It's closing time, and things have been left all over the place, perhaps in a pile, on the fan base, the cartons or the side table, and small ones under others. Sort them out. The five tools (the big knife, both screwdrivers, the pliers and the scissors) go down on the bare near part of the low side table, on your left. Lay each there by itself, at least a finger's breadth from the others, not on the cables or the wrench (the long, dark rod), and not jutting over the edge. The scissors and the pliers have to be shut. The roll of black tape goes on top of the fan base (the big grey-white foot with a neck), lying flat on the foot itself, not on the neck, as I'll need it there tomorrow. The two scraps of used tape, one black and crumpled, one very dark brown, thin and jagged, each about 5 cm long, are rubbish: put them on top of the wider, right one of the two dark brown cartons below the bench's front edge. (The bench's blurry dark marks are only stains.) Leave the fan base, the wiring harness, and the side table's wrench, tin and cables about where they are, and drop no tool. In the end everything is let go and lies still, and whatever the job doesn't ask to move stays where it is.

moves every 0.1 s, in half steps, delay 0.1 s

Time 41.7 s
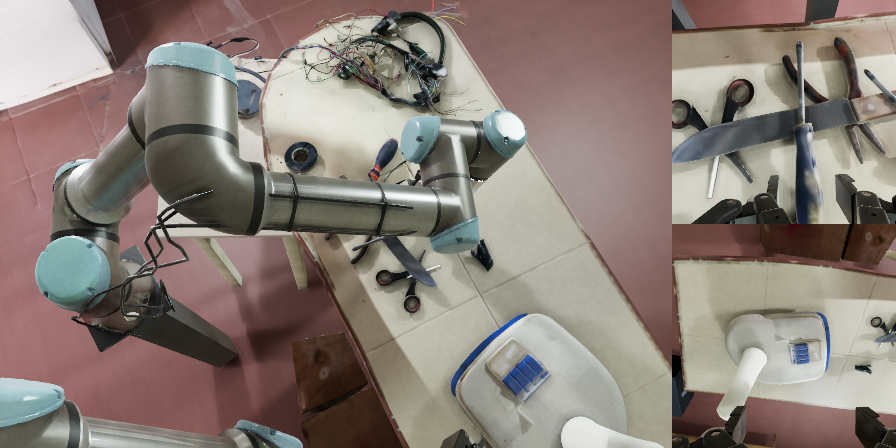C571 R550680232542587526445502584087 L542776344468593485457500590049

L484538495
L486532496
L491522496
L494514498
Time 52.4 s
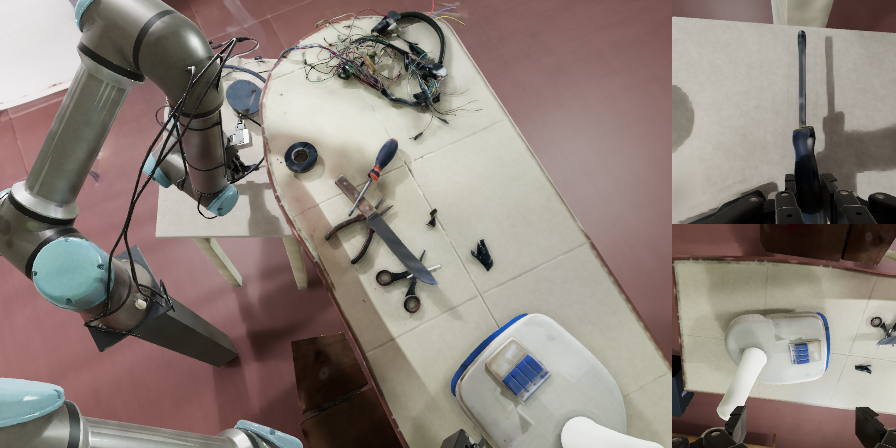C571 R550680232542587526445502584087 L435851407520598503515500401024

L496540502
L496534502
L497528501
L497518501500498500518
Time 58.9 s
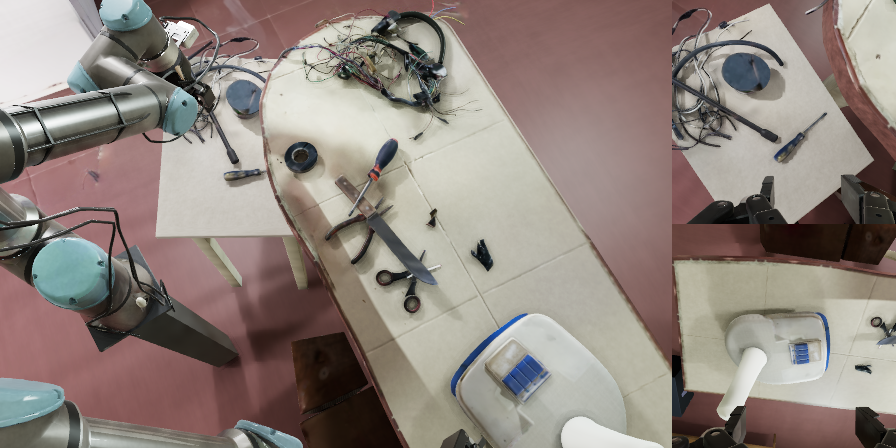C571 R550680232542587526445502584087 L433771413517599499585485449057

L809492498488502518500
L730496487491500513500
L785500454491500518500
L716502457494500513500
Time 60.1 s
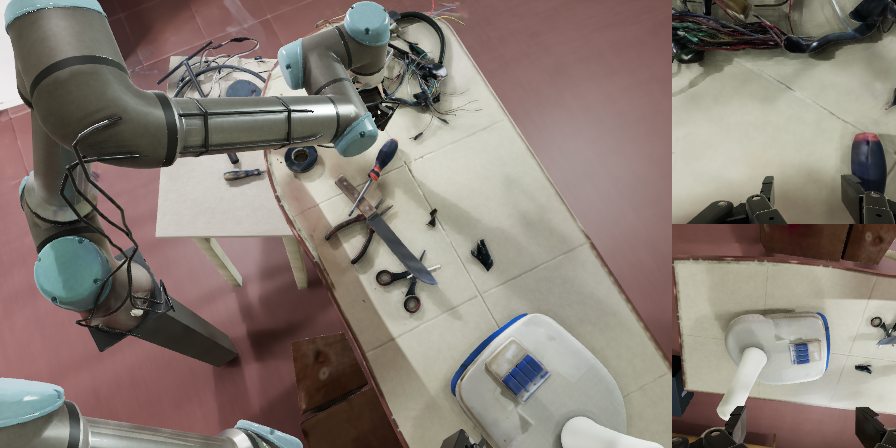C571 R550680232542587526445502584087 L519771393498600492586497450057

L575508444501500506500
L540506468
L520504484
L510504492
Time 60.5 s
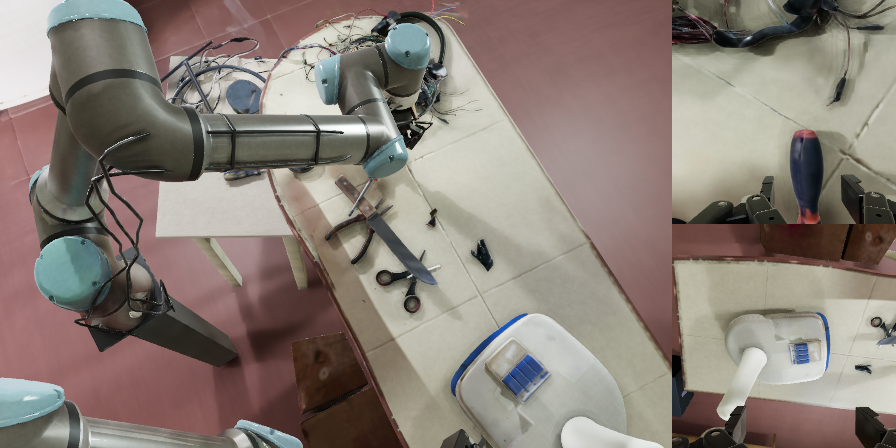C571 R550680232542587526445502584087 L528771386496600492587499450057

L504504498
hold
hold
L496500502
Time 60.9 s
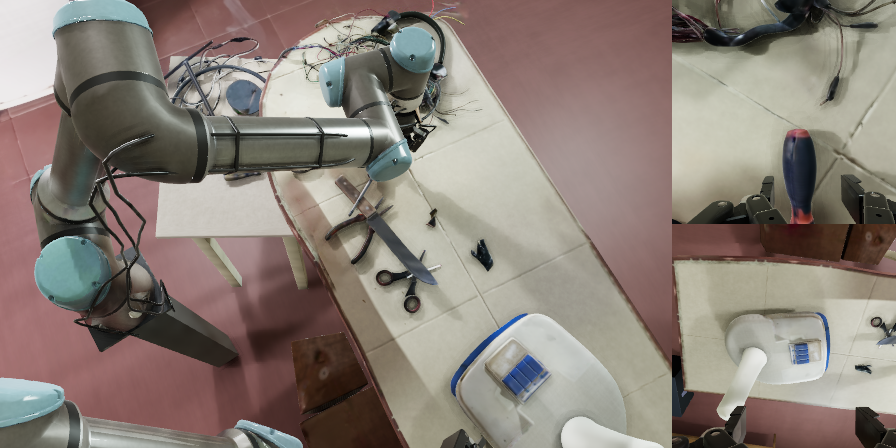C571 R550680232542587526445502584087 L529772386496600492586500450057

L496500502
hold
hold
hold
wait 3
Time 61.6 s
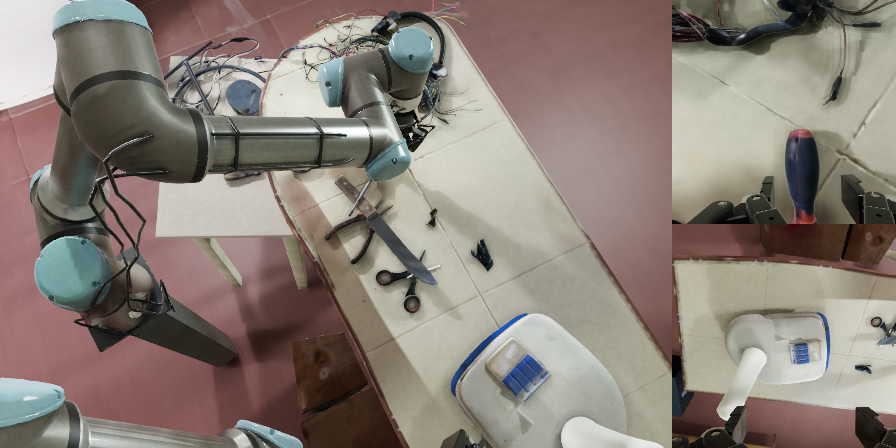C571 R550680232542587526445502584087 L528772386496600493586500450057

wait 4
L500504500500498500500
L498510499499496502500
L498522499
L497534498
L497544498
L495550497
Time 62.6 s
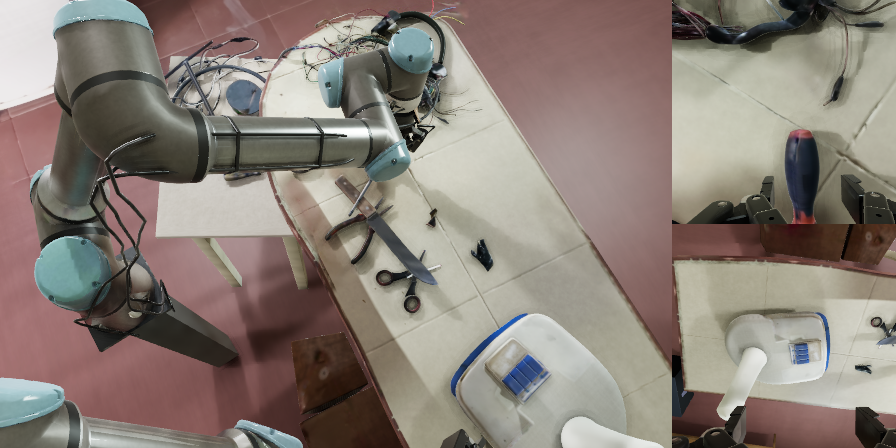C571 R550680232542587526445502584087 L528774386496600492587500451057

L495552497
L495554497
L496548495
L498540496
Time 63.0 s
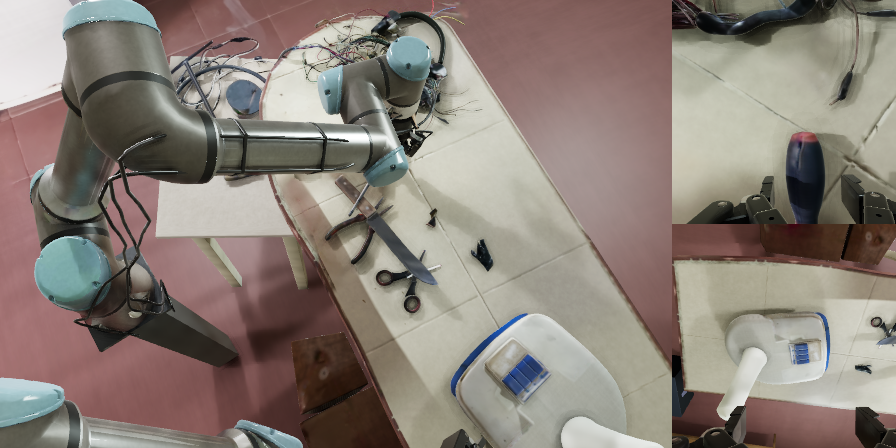C571 R550680232542587526445502584087 L528780386496600492587500451057

L498534496
L498524496
L499518497
L499512497500500500460
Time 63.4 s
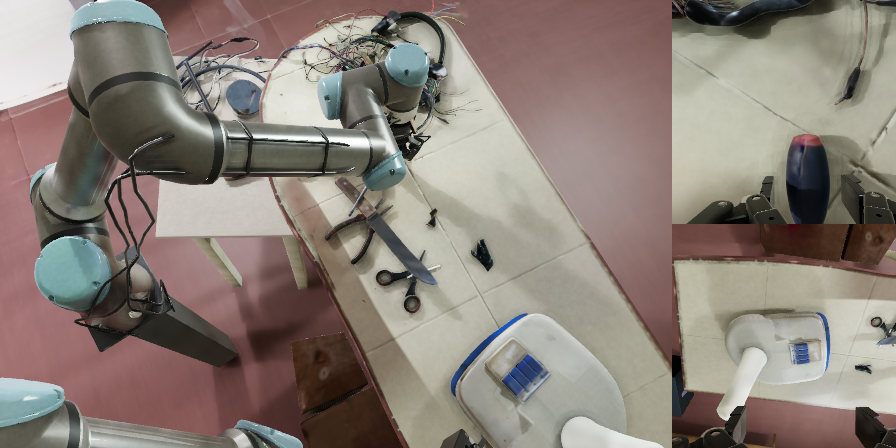C571 R550680232542587526445502584087 L528783385496600492587500451057

L498508499500500500460
L498506499500500500460
L498506499
L498504499502500501460
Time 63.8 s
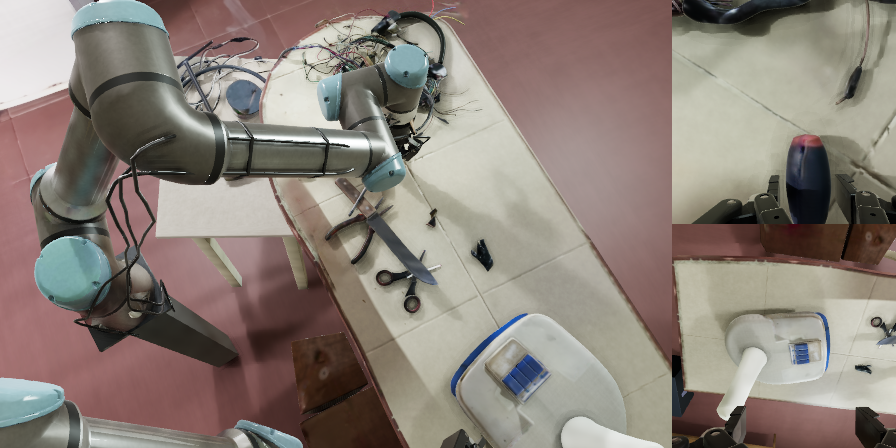C571 R550680232542587526445502584087 L528783385496600492587500451035

L498504499502500501464
L498504499502500501465
L498504499499500502465
hold
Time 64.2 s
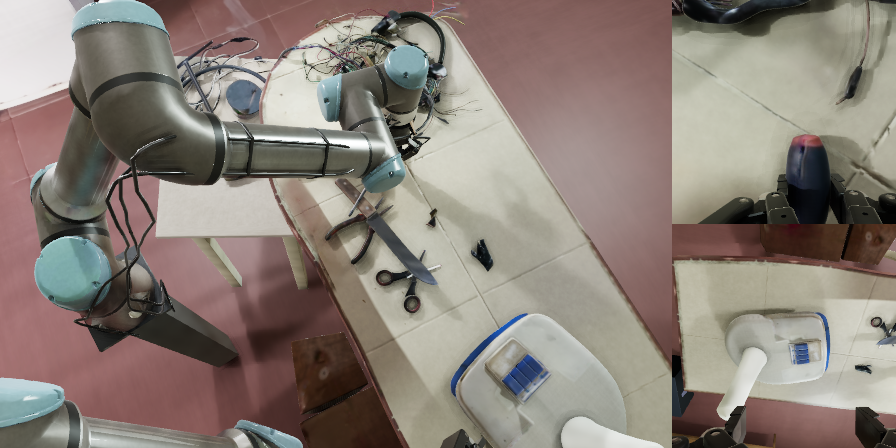C571 R550680232542587526445502584087 L528783385496600493587500451035

hold
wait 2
L498492499
L498480499
L500468500
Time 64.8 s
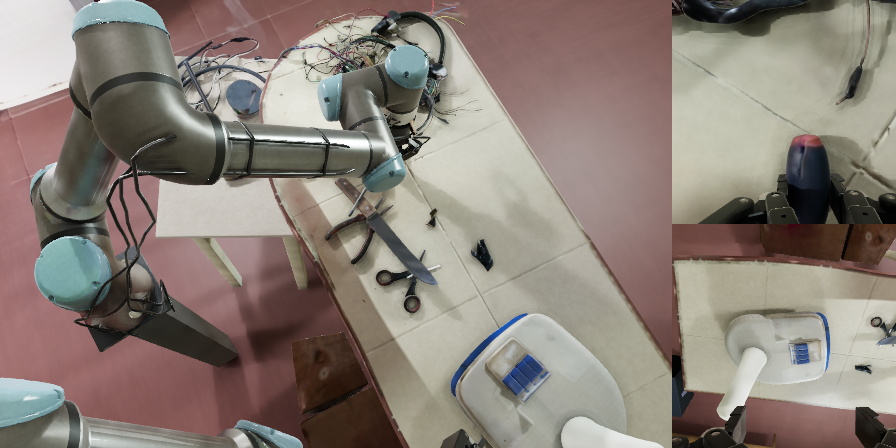C571 R550680232542587526445502584087 L528783385496600492587500451035

L500456500
L503446502
L503444502
L503442502
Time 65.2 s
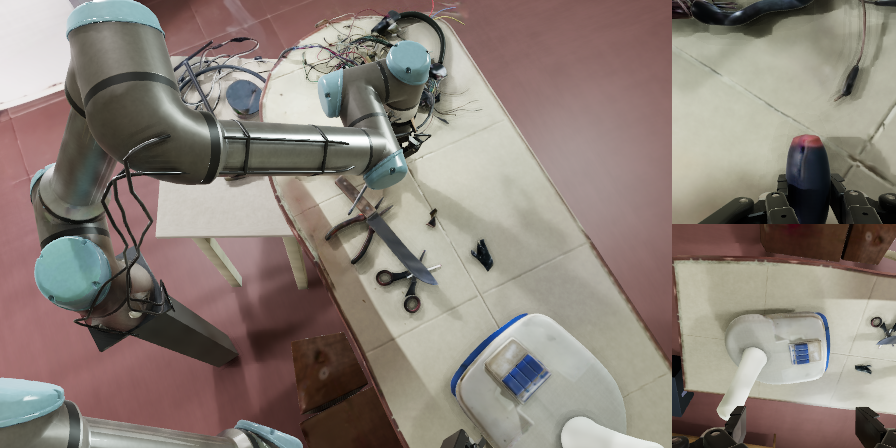C571 R550680232542587526445502584087 L527779385495600492587501451035

L502446504
L502458504
L502470504
L502480504
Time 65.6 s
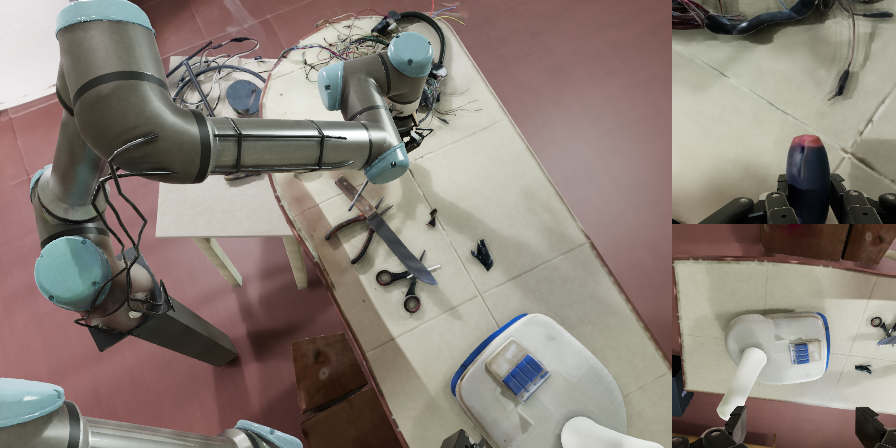C571 R550680232542587526445502584087 L527774385495600492587501451035

L502486504
L503490502
L502494501
hold
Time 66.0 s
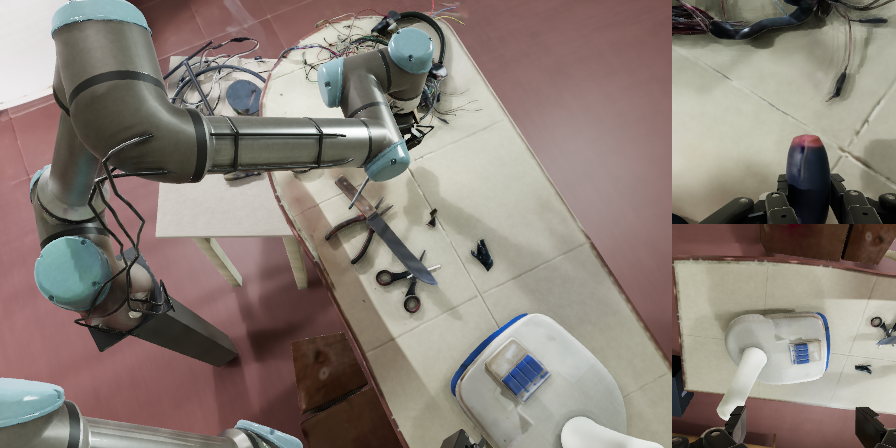C571 R550680232542587526445502584087 L527772385495600492587500451035

hold
hold
L500504500
L500504500
L500504500
L500504500
L498504499
L498504499
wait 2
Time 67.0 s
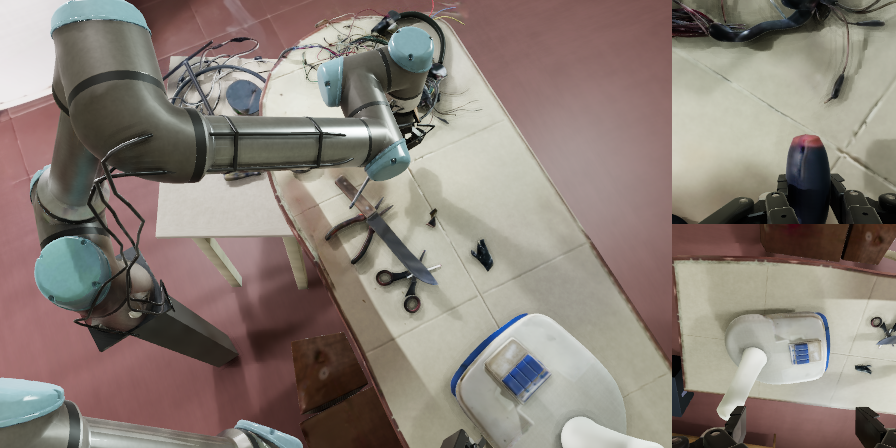C571 R550680232542587526445502584087 L528772385495600492587500451035

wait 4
L499498502
L495498504501504498490
L488498507501508498490
L479496510501512498490
L470490516501516498490
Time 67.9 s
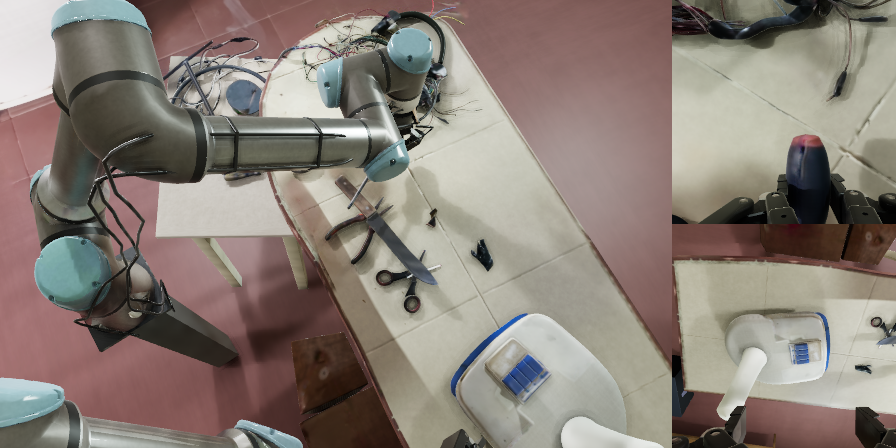C571 R550680232542587526445502584087 L527773385495600492586500450035

L461488520499522497490
L452488526499526497490
L443486529501532496490
L434486531501536496490
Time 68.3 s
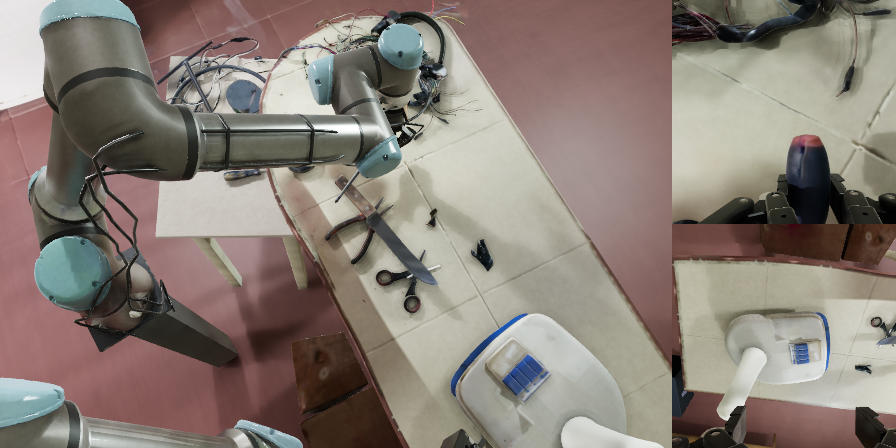C571 R550680232542587526445502584087 L522772388495600492581499442035

L423484534501542496490
L416484534499546494490
L408484535499550494490
L401484536499552494490
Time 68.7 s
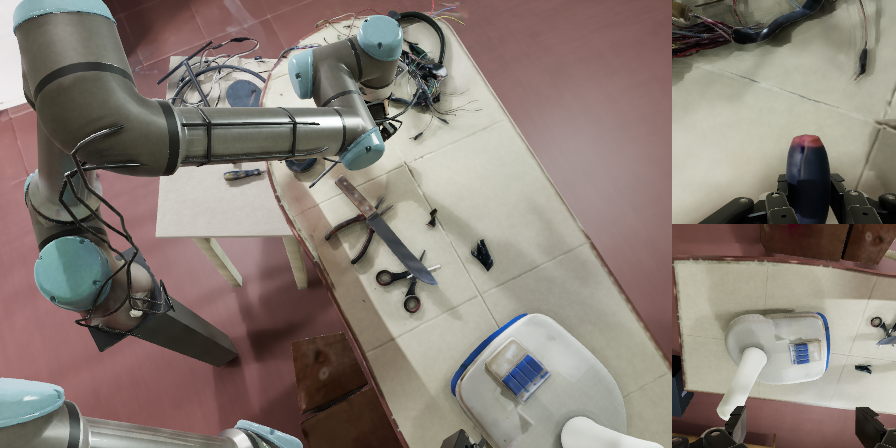C571 R550680232542587526445502584087 L512770392495600492570498428035

L394486534500556493490
L388486532500558493490
L382486531500562493490
L376488529500564493490
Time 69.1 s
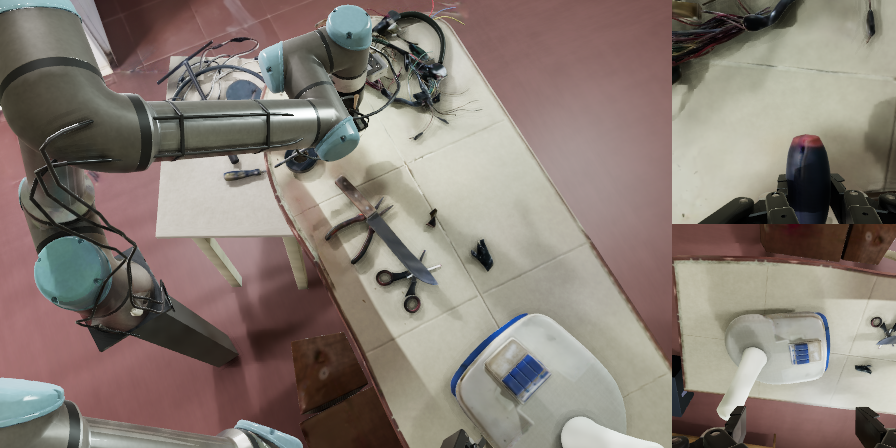C571 R550680232542587526445502584087 L499769395496600493551496414035

L373488527500566493490
L369490522502568494490
L365492520502568494490
L363494513502570494490
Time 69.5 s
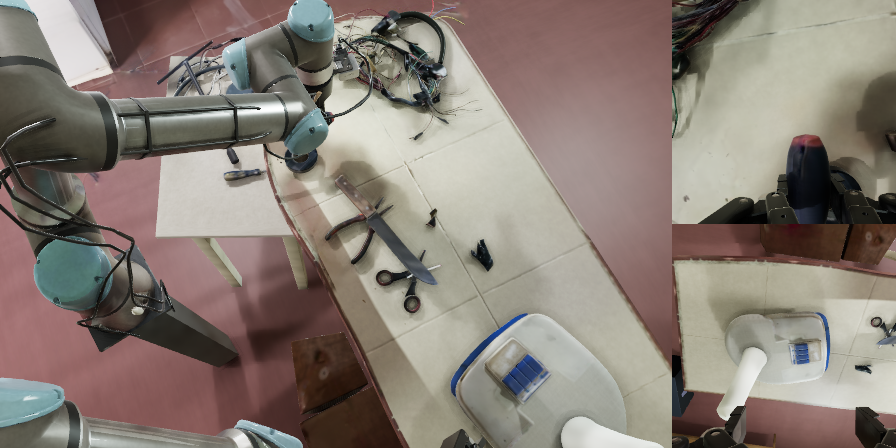C571 R550680232542587526445502584087 L484768398497600493525494403035

L360496509501570496490
L361498505501572496490
L359500501501572496490
L359502497501574496490
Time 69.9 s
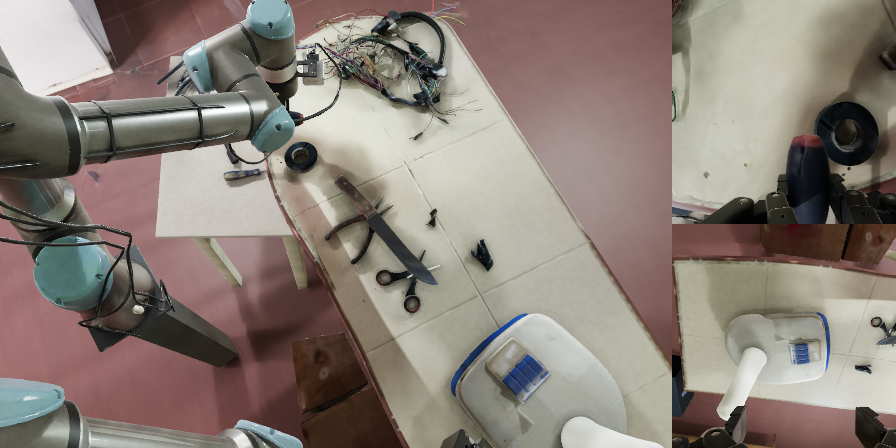C571 R550680232542587526445502584087 L467768399497600494496494400035

L361504493501572496490
L363506487501572496490
L366506482501572496490
L370508480501570496490
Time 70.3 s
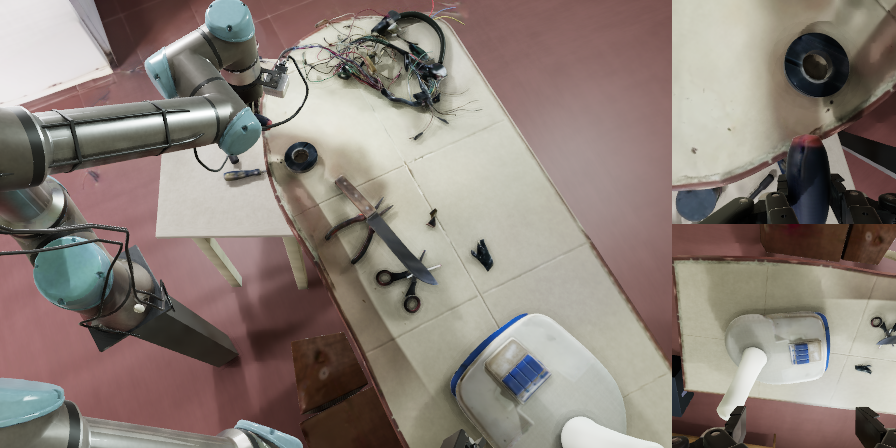C571 R550680232542587526445502584087 L450769398497600495466494406035

L372510476501570496490
L377512473501568496490
L383514471501566496490
L388514467501562496490
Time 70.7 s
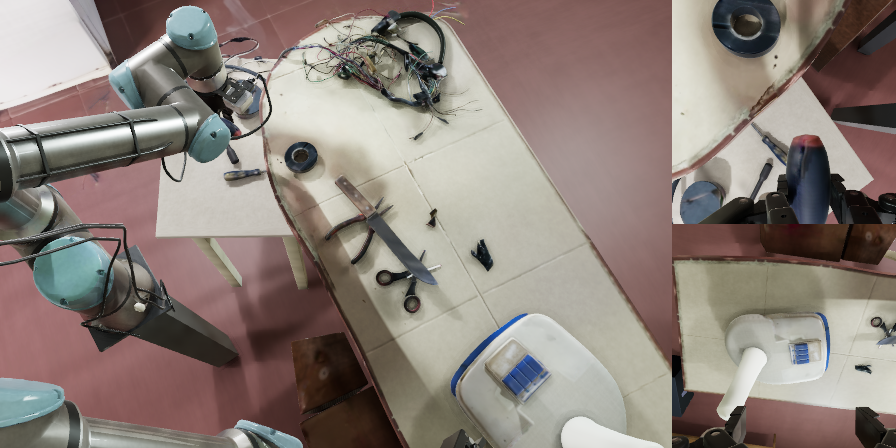C571 R550680232542587526445502584087 L435770395498600495440495420035

L393514466502560497490
L400516466502558497490
L406516468502554497490
L414516468502552497490
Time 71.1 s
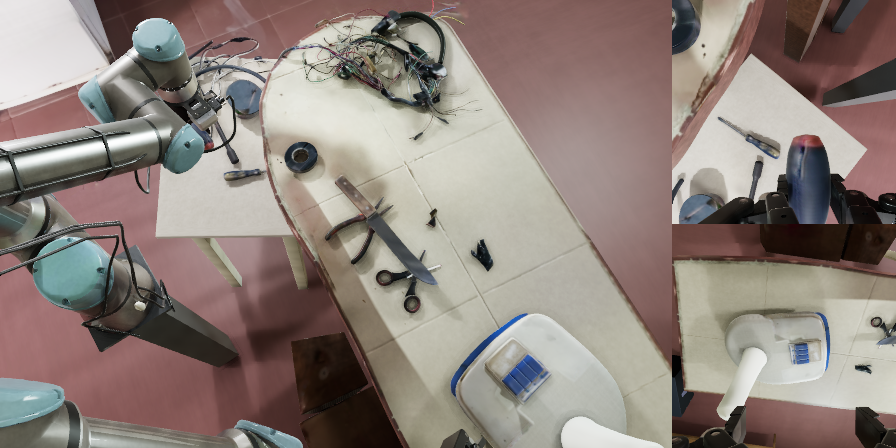C571 R550680232542587526445502584087 L423772391498600496422496438035

L421516468501548498490
L427514469501544498490
L436514470501540498490
L443512475501534498490
